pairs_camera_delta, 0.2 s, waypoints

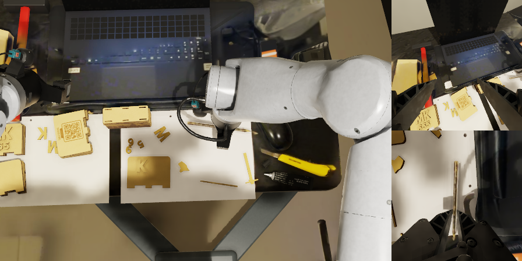R 66 -8 1111, 0 25 97, 14 -96 25, 6. L -291 -101 963, 16 -30 94, 96 25 -9, 83. Camera 1092, 0 -25 -97

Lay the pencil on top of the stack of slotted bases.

R: position x=+0 y=-4 z=-16 rotation rx=+0.0 ry=-0.1 rz=+0.3 grip=-6
